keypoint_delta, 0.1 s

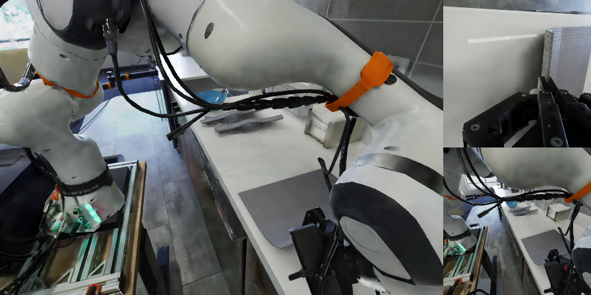R 157 427 281, -23 75 62, -25 -67 70, 3. Camera 475, -2 55 84, 100 4 0

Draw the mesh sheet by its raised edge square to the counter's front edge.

R500500500498497504501503497
